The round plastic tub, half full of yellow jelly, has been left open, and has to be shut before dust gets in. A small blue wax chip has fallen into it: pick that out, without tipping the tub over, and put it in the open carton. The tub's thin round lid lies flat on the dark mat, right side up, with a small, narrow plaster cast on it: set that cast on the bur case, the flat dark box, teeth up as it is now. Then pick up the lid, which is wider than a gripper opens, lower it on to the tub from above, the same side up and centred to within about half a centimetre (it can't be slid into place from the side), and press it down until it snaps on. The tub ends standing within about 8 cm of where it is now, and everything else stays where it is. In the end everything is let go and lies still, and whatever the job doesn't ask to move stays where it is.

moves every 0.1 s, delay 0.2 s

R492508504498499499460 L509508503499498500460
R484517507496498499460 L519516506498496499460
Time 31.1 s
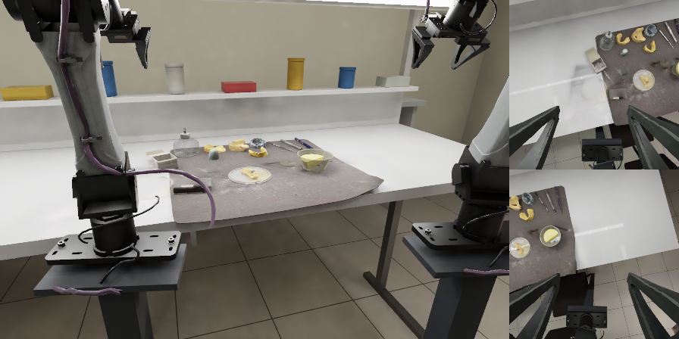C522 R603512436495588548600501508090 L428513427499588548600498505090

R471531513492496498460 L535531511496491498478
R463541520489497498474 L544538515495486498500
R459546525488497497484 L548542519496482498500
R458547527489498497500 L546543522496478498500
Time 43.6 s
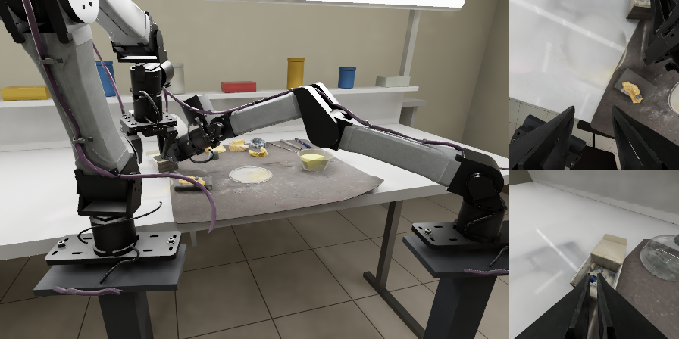C522 R434575460423546545551501586009 L441562414490599513579500562049

R503497508
R504497507
R503496507
R503497506
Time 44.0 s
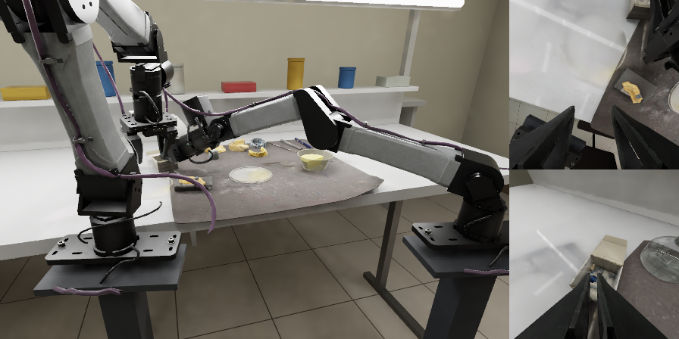C522 R434575460423545545551501586008 L441562414490599513579500562049

R503497506
R503497506
R503497505
R502497504
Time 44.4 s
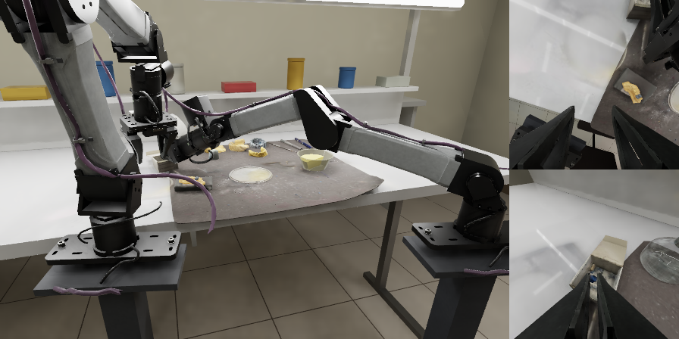C522 R434575461423545545551500586008 L441562414490599513579500562049

R501498502
R499497499
R498497498
R498497498
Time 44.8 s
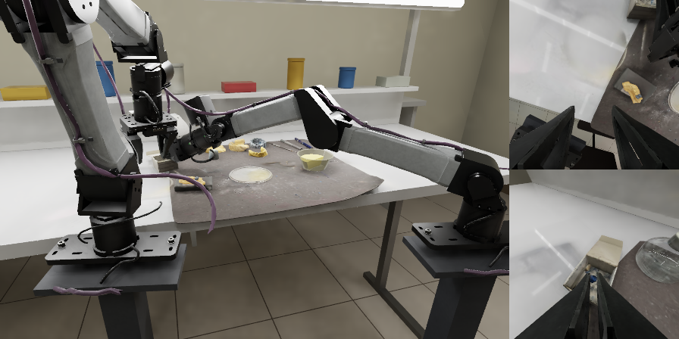C522 R435575462423545546551500586008 L441562414490599513579500562049

R498497498
R499497498
R499497498
R499497499
R499497500
R500497500
R500497500
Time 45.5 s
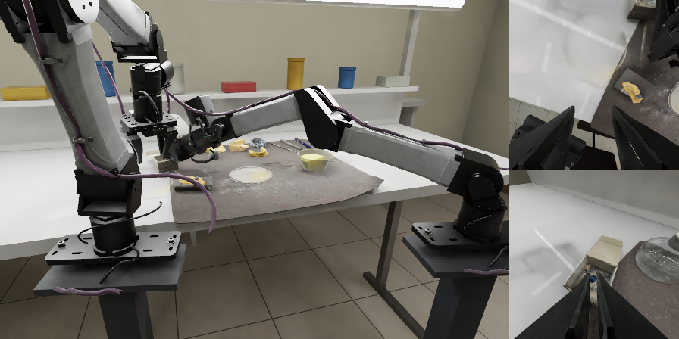C522 R435575462423545546551500586008 L441562414490599513579500562049

R500498500
R500498501
R500498501
R500498500
R500498500500500501514
R500498501500500501514
R500498500500499500510
R499498498
R499498498
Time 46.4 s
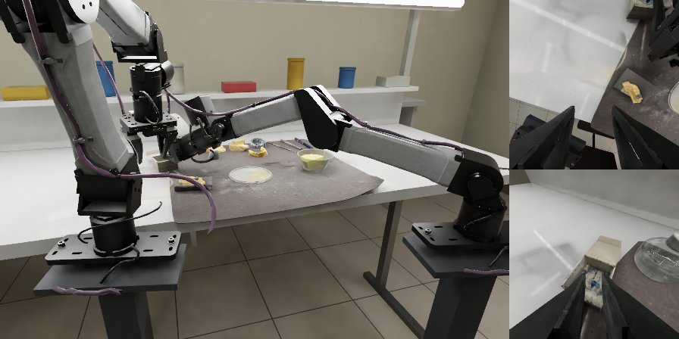C522 R435575463424545547552499585021 L441562414490599513579500562049

R499498498
R500492498
R500487498
R502476497
R503465497
R515451494499500500500
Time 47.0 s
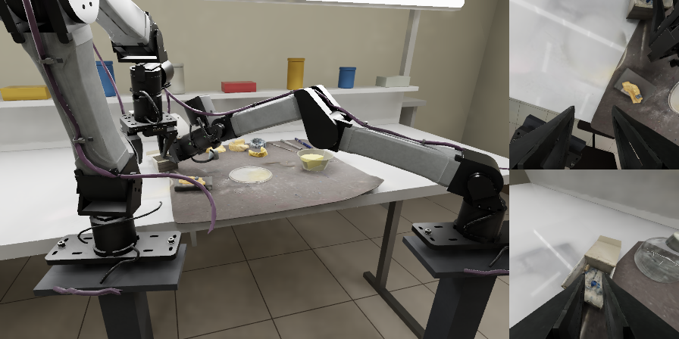C522 R435575463424545547552499585022 L441562414490599513579500562049

R525436492500501501500
R541436486506502498500
R549433485515503497500
R560447481522503493500
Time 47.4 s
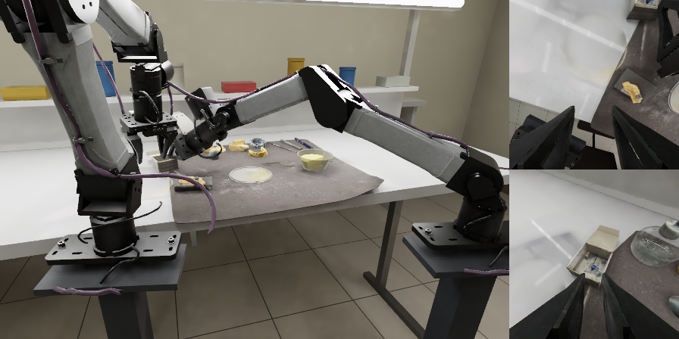C522 R444571457430556543552499585022 L441562414490599513579500562049

R565459480527504490500
R565469473529504487500
R560470464531503486500
R550469453531503486500 L506500506501501501500
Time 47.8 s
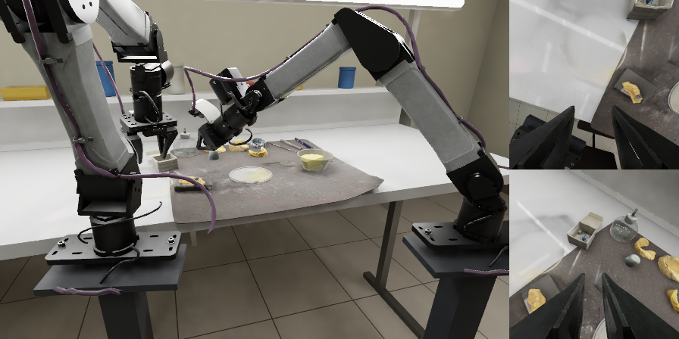C522 R473565445443561555550473582022 L441562414490599513579500562049

R544468448532504486500 L512501513
R540470444531505486500 L521502524502503501500
R542475443530507485500 L529502534502504502500
R544478443529509485500 L538502544504505502500
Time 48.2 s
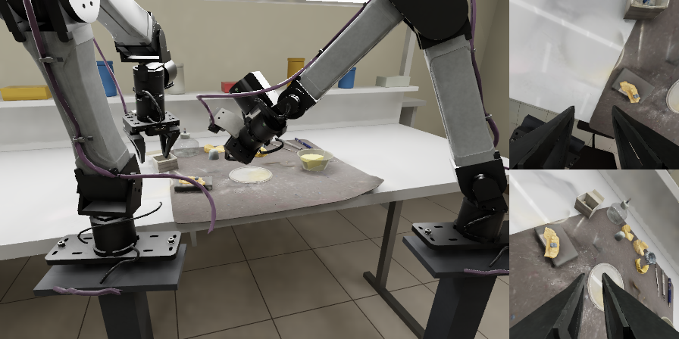C522 R488563422454557568538443573022 L445562417491599513580500559049

R547481442529510484500 L544502552505506503500
R550491445530511482500 L547503555506506503500
R553500448530513480500 L547504556506505503500
R548524467532514478500 L547504555506505503500
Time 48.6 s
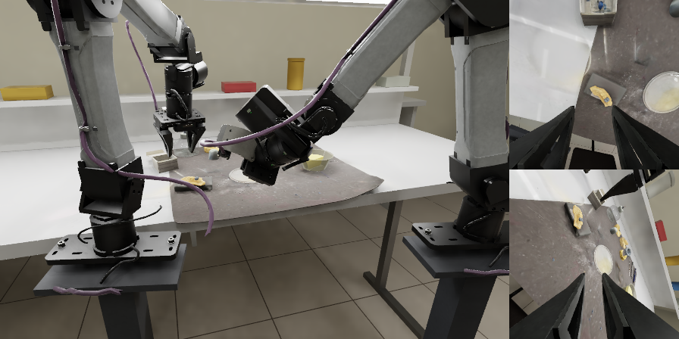C522 R499562398463546581523420555022 L460563434491598518586499552049

R541545484533514476500 L547504554505506503500
R528551504530511479500 L547506553505506504500
R518541515526508485500 L546508552504507504500
R507520515520504494500 L541523545504508505500
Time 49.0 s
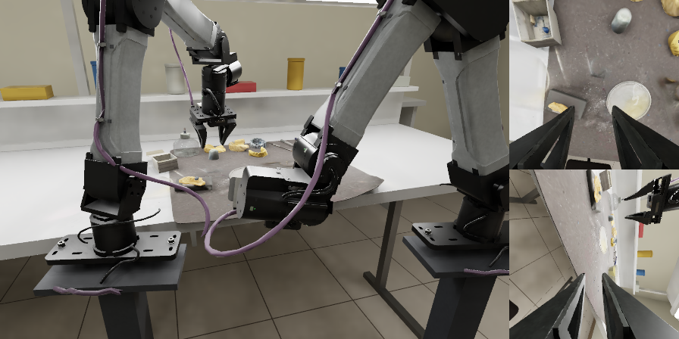C522 R510579390481533593502406534022 L476563451491597524589497545049

R498509512515502499500 L535537538503509506500
R495499508511501501500 L521548522502509506500
R495494504509500501500 L512550515502508505500
R496492503507500501500 L504540509503507504500
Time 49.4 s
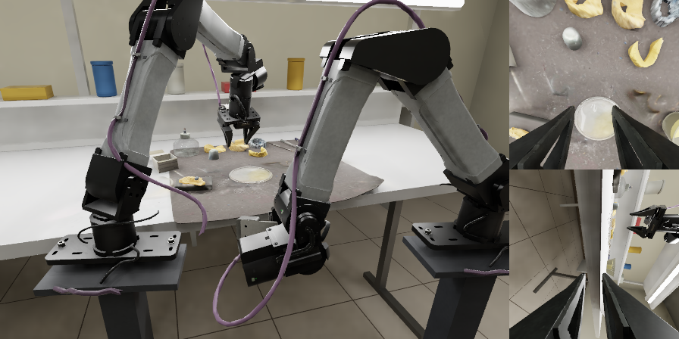C522 R512588393486522597496402522022 L489574464491596528593498537049

R498492503506500501500 L502534506503506503500
R499494503506500500500 L500527503503504503500
R499494503506500500500 L500523501502504503500
R499496502505500500500 L499517500501503503500
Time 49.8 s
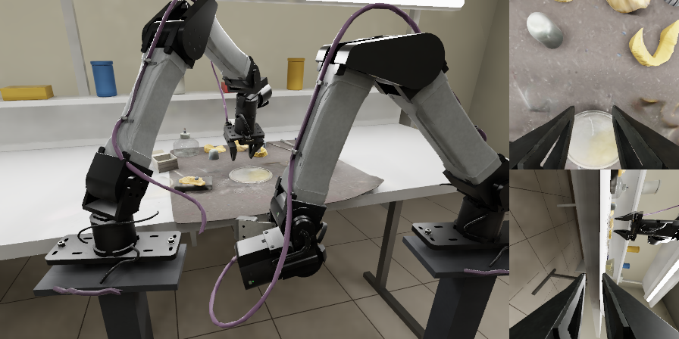C522 R511587393486520597498402520022 L490581466491595531594498534049

R500497502503500500500 L499514499500502503500
R501498501 L499513498499502503500
L498513496498502503500
L498513496498502503500
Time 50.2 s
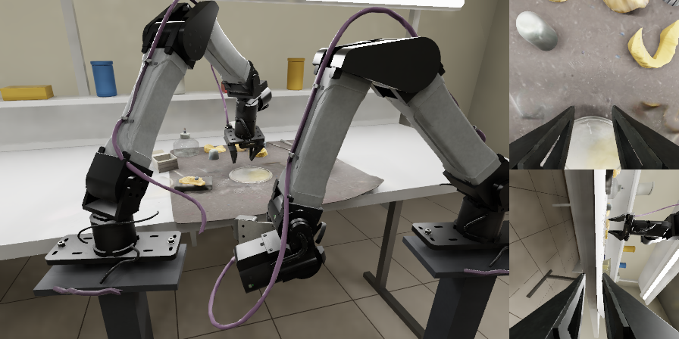C522 R511586394486516598498401516022 L490582467492594533594496533049

L498513496498502503500
L498512495498501503500
L498508496
L499503498
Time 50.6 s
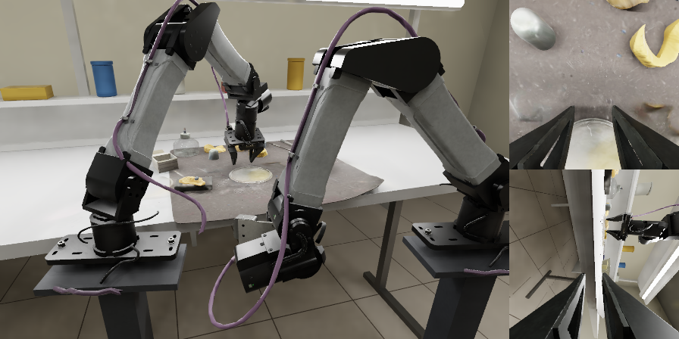C522 R511586394486516598498401515022 L490585467490594532595499532049

hold
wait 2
L502500494
R501501500 L504500488
R502501501 L507500478
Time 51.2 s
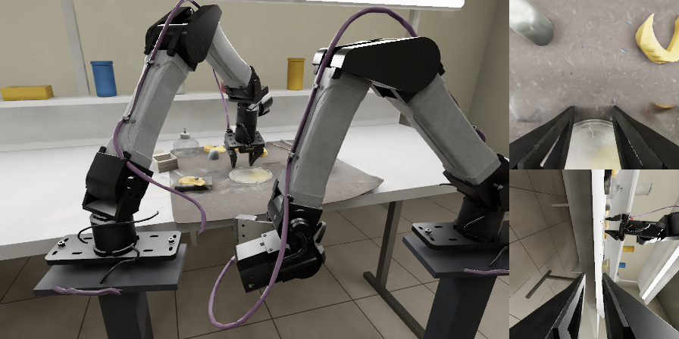C522 R511586394486516598498401515022 L490585466489594532595500532049

R502501501 L511500467
L515500458497501498500
R500499500 L516500454496500498500
L515500454495500498500
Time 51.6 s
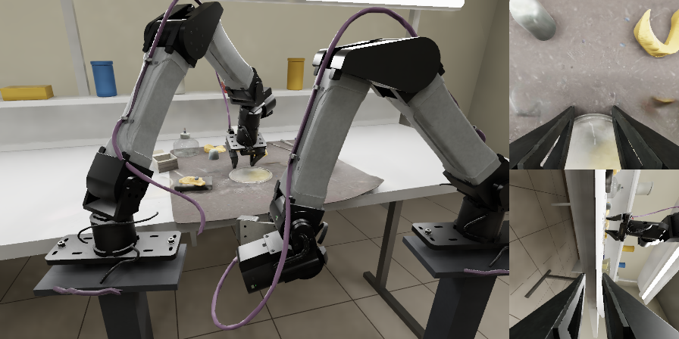C522 R512586394486516598497401515022 L492585460488592536595500531049

L513500455495499497500
R499499500 L512500455495499497500
R498498500 L512500454495499497500
R498498500 L512500454495498498500
